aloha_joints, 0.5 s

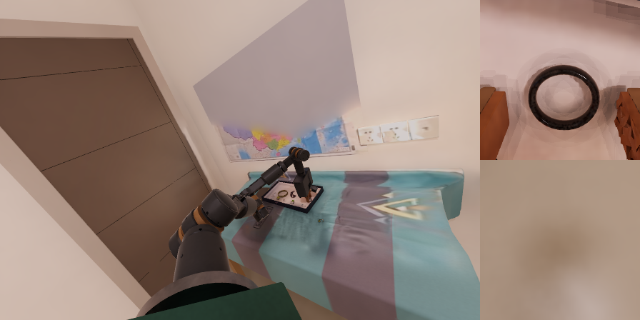R joints 117 -88 72 77 -8 -50 -157, 516 -418 -253, 54 1 -84, -2 -100 -2, 72. L joints -137 -43 99 -83 -48 103 50, 539 732 19, 0 0 -100, -78 -63 0, 33. Base. Head 77 37. Camera 200 39 609, 11 94 -31, 90 -23 -38
[-2.392, -0.752, 1.724, -1.447, -0.835, 1.792, 0.873, 0.46, 2.045, -1.532, 1.264, 1.350, -0.138, -0.868, -2.733, 1.00, 0.000, 0.000, 0.000, 1.344, 0.646]

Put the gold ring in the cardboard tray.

[-2.456, -0.761, 1.688, -1.676, -0.875, 2.029, 0.568, 0.44, 2.045, -1.532, 1.264, 1.349, -0.138, -0.868, -2.733, 1.00, 0.000, 0.000, 0.001, 1.343, 0.646]
